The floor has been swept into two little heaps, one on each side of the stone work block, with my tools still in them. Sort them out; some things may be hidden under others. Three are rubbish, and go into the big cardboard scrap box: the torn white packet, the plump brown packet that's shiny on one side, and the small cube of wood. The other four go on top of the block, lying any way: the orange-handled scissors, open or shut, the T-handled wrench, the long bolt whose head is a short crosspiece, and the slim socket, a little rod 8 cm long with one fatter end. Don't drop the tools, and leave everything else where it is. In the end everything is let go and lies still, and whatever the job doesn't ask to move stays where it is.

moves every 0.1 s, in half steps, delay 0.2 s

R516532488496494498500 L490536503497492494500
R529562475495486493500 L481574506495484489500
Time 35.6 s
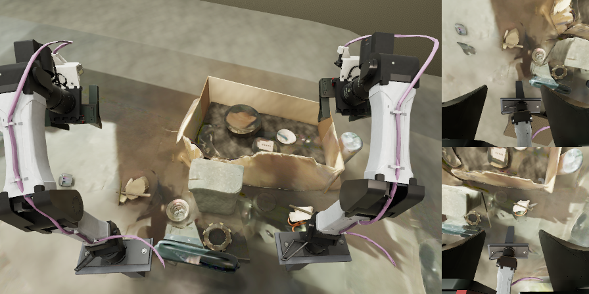C556 R582645372497587548600502503088 L407646366499588548600499505087

R543594463493474489500 L475612503491468479495
R548604456494462485500 L478624499489458472495
R546612455492452485491 L484628498488446466491
R543618459490444483491 L492630501487440462493
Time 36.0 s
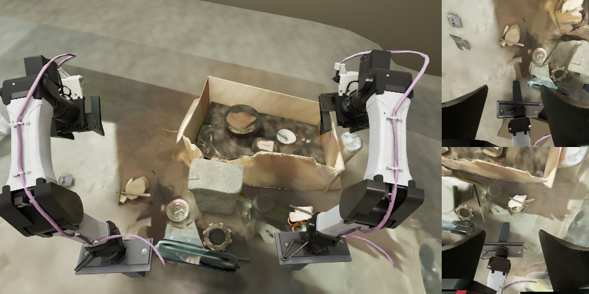C556 R589662367497591541599498510088 L402664367499591541598493518083

R541622465488436482489 L496632503485432460490
R539624465488432482493 L497638506481426459493
R536624470488428484491 L501646506475422459490
R534624472488426486494 L503646506475418461493
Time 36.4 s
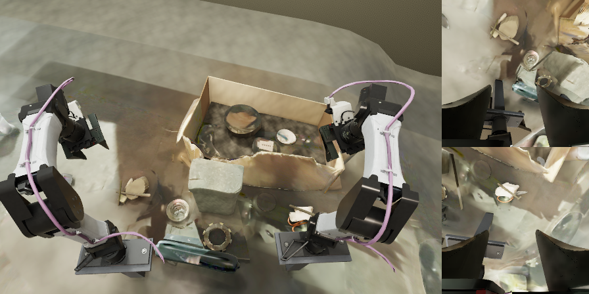C556 R596685360495595530593493537073 L400688368502594533585481549070

R531630476487426488491 L505644509474418465490
R527638475485426490493 L505642507474418467493
R523640477483428492491 L507644507475422471490
R523640477485430494494 L507644507475424475493
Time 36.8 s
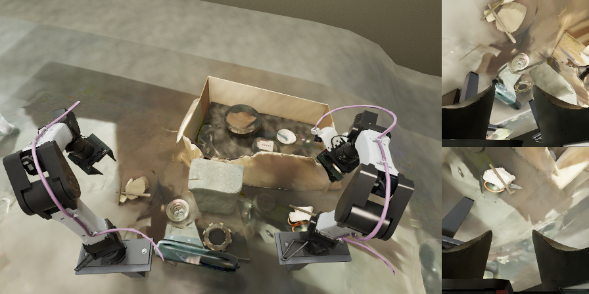C556 R601708355492598521574492566062 L399715369507597521555478581057

R521640478485436494491 L509644505476434479494
R517642478484440496494 L509644505480444481500
R510642481486450498500 L510642503485460488500
R508642481488460499500 L512642503491474491500
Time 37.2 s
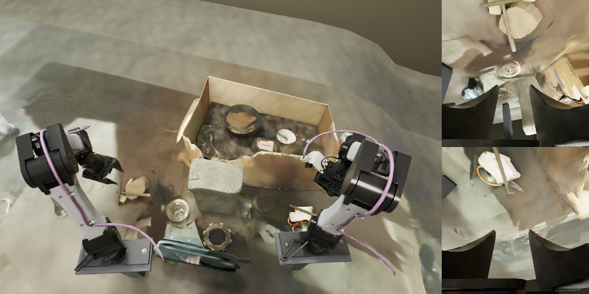C556 R604732353490599510549496587051 L400740371511599513524485596049

R502638482492474501500 L512616501495484493500
R498636484494484501500 L512594498495490495500
R496612483494492501500 L508548503499494496500
R494590483494496501500 L505520509
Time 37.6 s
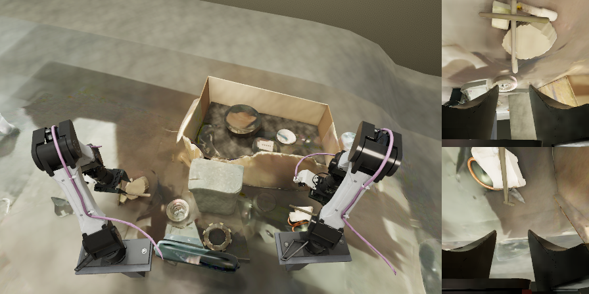C556 R606757353490599506535498594051 L401762370513599510513489599049

R499548494 L500502516
R503520504 L500500518
R508504515 L500500518
R510502517 L500500516
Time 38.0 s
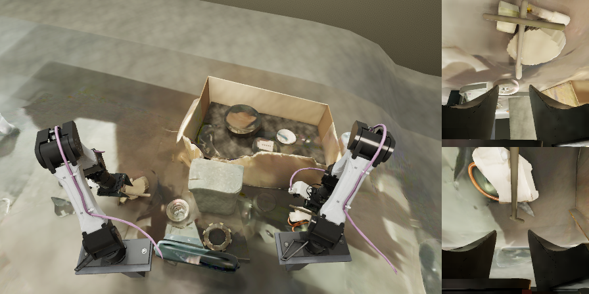C556 R603768348488599501534503594051 L402765369513599508511490599049

R510502515 L500500516
R510502515 L500500512
R508502515 L501500508
R505502511 L501500504
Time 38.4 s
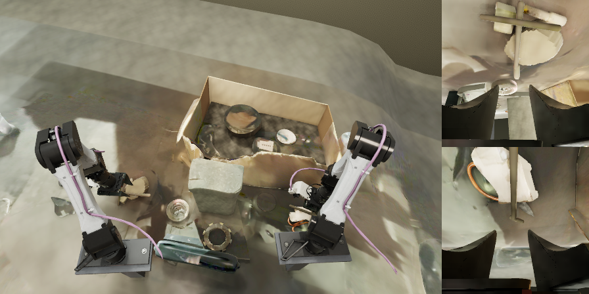C556 R604769349488599502533502594051 L402765370514599510511489599049

R501500504
R502500500
hold
hold
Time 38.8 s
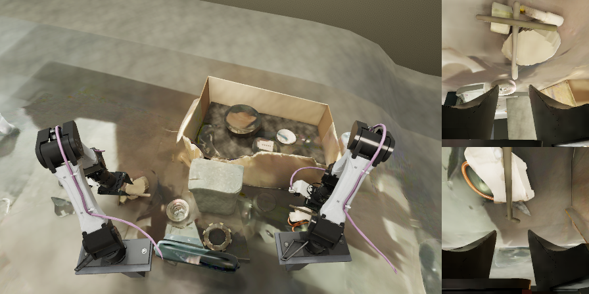C556 R605769351489599503533501594051 L402765371514599510511488599049

R500522498500500500492 L527518495512500501495
R502546496498502498492 L555536493526500503495
R501560490496502498490 L570554472516500498500
R500558488496502498494 L566568458499498492500
R499550492 L538564470493496493500
R497544494 L522554487495496495500
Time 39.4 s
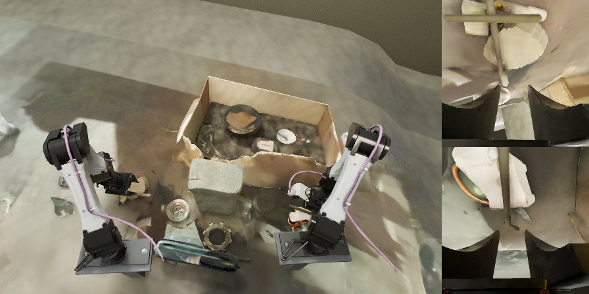C556 R605778351491600503533500594039 L409772374510596526514473595044

R497540496 L510546499
R495538495 L504540513
R494524497498504502463 L503524506500498500460
R494510497498504502463 L504510500498498500460
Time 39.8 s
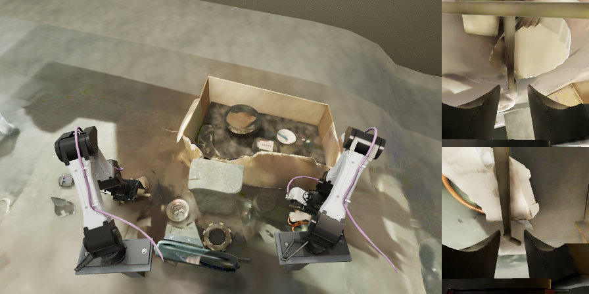C556 R606785350491600503533500594038 L412781373512596524512474596044

R496502500500502500484 L500502498498498500478
R498500502500502500490 L498500498500500500488
R496500501500502500490 L498500498500500500488
R498500502500502500490 L498500498500500500488
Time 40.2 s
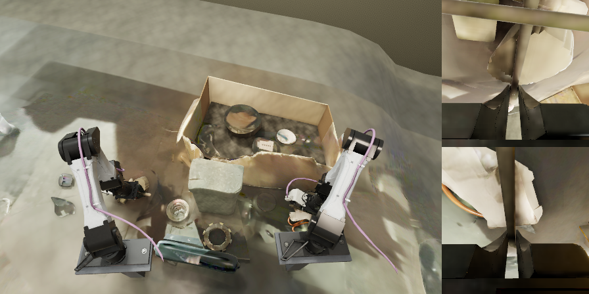C556 R605787350491600502533501594012 L412783374512596524511474596013

R498498502 L498498498
L498498498
L498498498
L496496498
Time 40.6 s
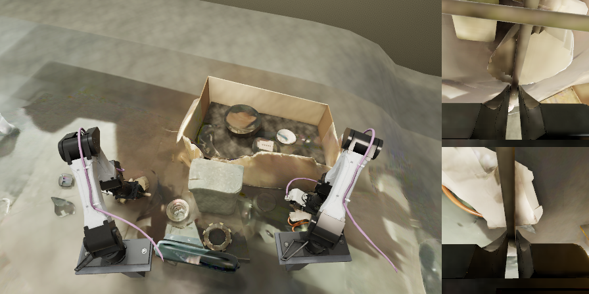C556 R605787350491600502534501594012 L412783374512596524511474596013

R498496502 L496496498
R498496502 L498494498
R496470498 L501470494
R497446496 L499444492
R500412502 L499408496
R501394504 L494382513506502503490
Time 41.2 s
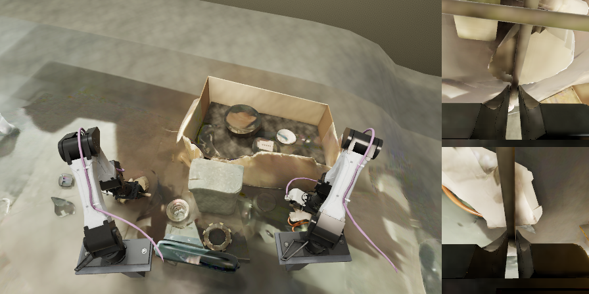C556 R605784350492600502534501594012 L413781371513597522511477597013

R501398504 L489382527511502505490
R501412504 L489396523511502505490
R500446502 L495436509506500503490
R497472496 L498466500
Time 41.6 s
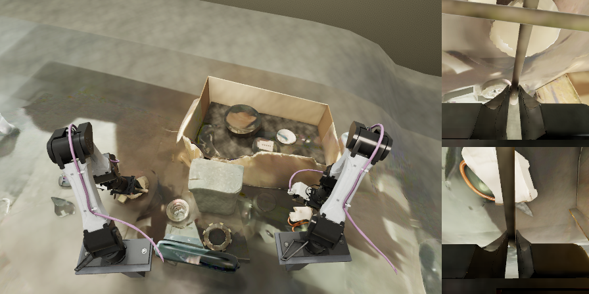C556 R605768350492600503534500594012 L412765373513596524511475596013

R493490489 L498484498
R494492487 L498486498
R495492491 L498486500
R495492491 L498486500
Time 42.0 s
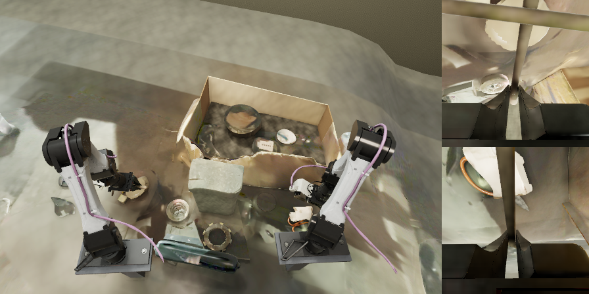C556 R606766351492600504534499594012 L412762373513596523511476596013

R497494496 L496486503
R498496498 L495488505
L498494504
hold
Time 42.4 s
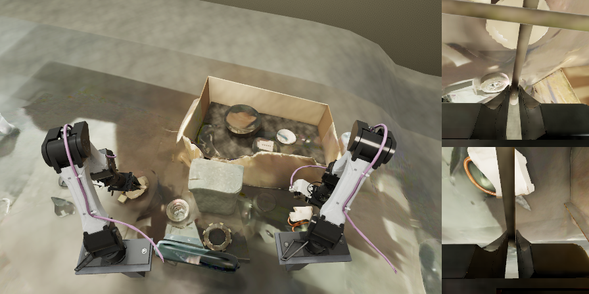C556 R605765350492600503534500594012 L412761373513596524511475596013

hold
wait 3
L511462495499516506490
L521422493500532512490
L542388499505556521490
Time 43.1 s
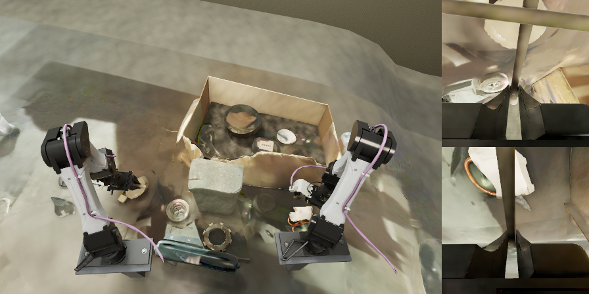C556 R605765350492600503534500594012 L413759372513597522512476596013

L562378506509576527490
L575390499506586529490
L572404503508588531490
L571414513510590532490
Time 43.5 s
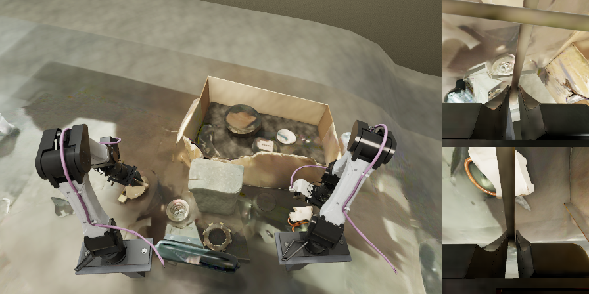C556 R605765350492600503534500594012 L424740366512598515545482587013

L571418515508590529490
L575424513507592527490
L577426514507592525490
L583428512505592523490
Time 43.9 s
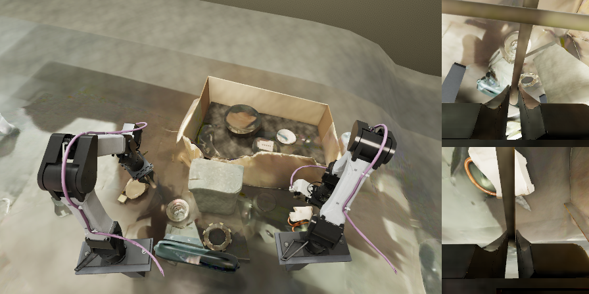C556 R605765350492600503534500594012 L437727363505600508583491555013

L587430513505590521490
L595434512504590519490
L602440507500590518490
L615452500496592516490
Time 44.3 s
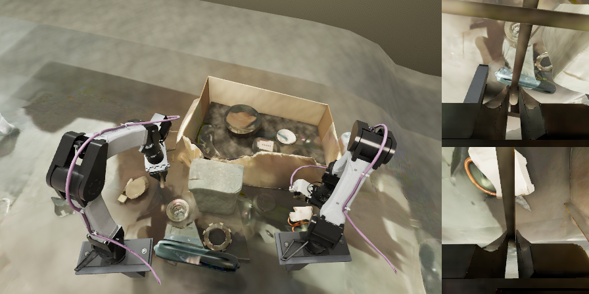C556 R605765350492600503534500594012 L453714360499600505600500508013

L626458496492592515490
L640472491495580511490
L653484489495568509490
L630532490499542506490
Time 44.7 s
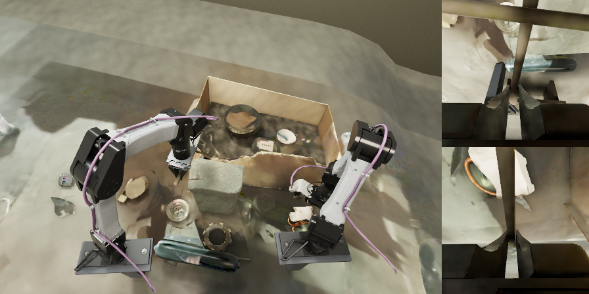C556 R605765350492600503534500594012 L473705355493600500592506460013

L608578493502522502490
L559594499501508504490
L531588508
L515556506
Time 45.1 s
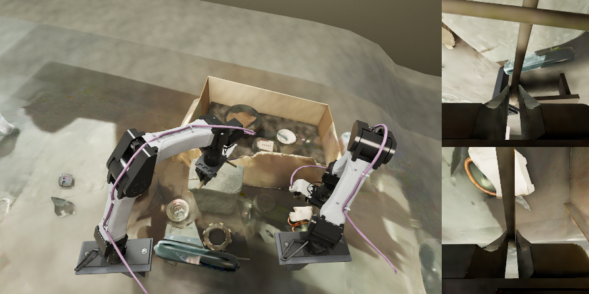C556 R605765350492600503534500594012 L490712352491600500581507442013

L502538498499496506490
L502530498499498508490
L502528498499498506490
L502528498499498506490
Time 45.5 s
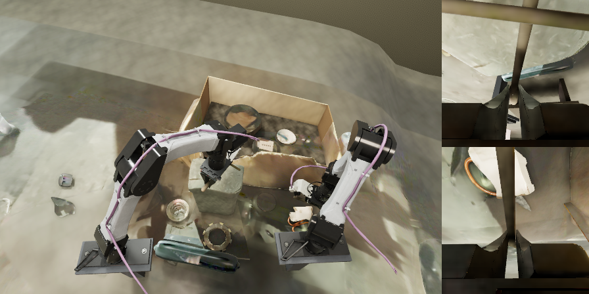C556 R605765350492600503534500594012 L492715353493600501581506442013

L502526498499498506490
L502522498
L502514500
L504504502
L503498504
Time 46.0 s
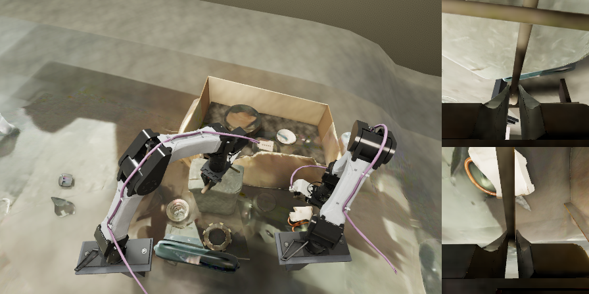C556 R605765350492600503534500594012 L491719353490599500582508443013

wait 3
L504498502
hold
L504498502
L504498502
L504496502
L506506501
L506516499
L506526497
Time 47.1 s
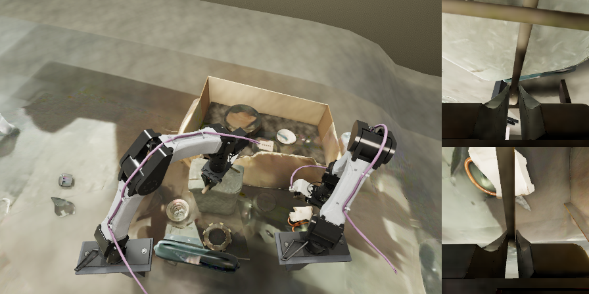C556 R605765350492600503534500594012 L492719353490599500582509443013

L505530493
L497524492
L493518489
L491508491498498504514
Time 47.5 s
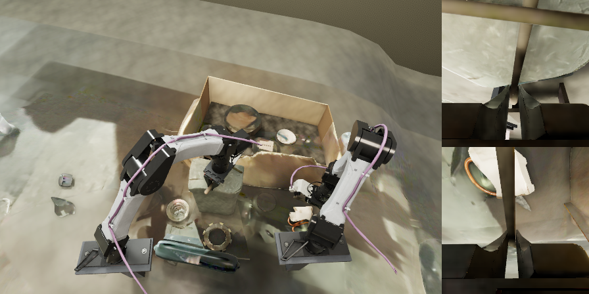C556 R605765350492600503534500594012 L494722353491600502582508443013

L489502491498498504510
R492462501500492500490 L489502491498500504507
R484426502500484498490 L489502493
R468390516505472493490 L491474493
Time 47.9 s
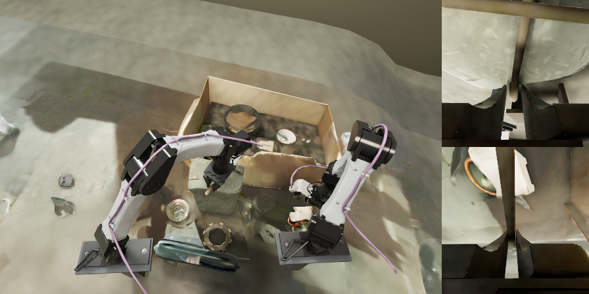C556 R604763348491600501534502594012 L494722353491600502582508443023

R452378528509462489490 L493446493
R430382528508456487490 L463424509
R416394526506452487490 L435412524506502499500
R402408526504450484490 L388432538508504499510
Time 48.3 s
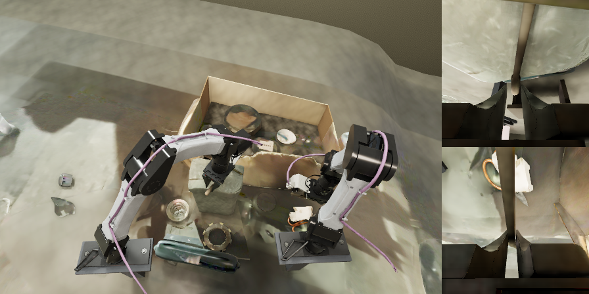C556 R595742350492600502515499599012 L493718352488599500582509443022

R398414530504452484490 L351462550510504503510
R392416545506452483490 L329504549507508511517
R386416558510452485490 L329528543506512513511
R378424559510452485490 L332540537504514515516
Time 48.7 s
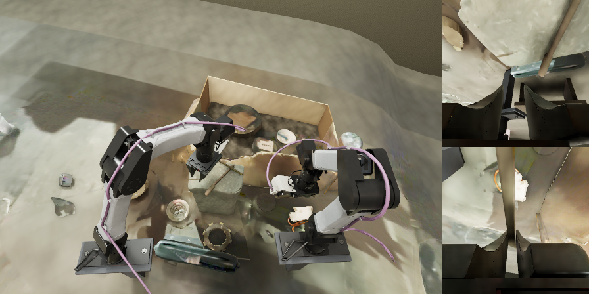C556 R576728350498600496480503598012 L475710360490599505583511445037

R372428555510452487490 L334542536506516515511
R365438552508452487490 L340552534506516515517
R361448549504454486490 L343560531504518515511
R357456547503456488490 L350570526502518516516
